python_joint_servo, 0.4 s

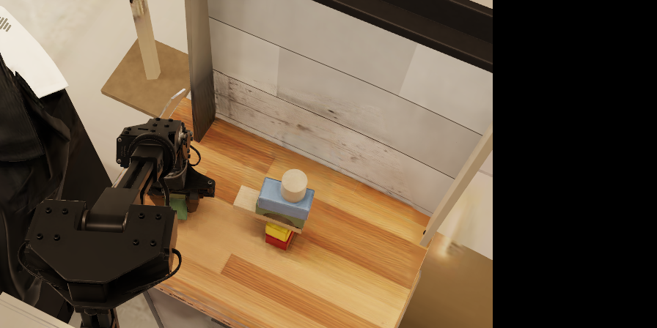R joints 22 19 26 2 48 0, 277 106 36, -5 -1 -100, -34 94 1, 29. Camera -4 -128 874, 39 19 -90, 43 -90 0
arm.servo_j([0.384, 0.323, 0.461, 0.031, 0.831, -0.007])
arm.gripper.move(0.029)

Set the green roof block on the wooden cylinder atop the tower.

arm.servo_j([0.280, 0.113, 0.352, 0.024, 1.107, -0.097])
arm.gripper.move(0.023)
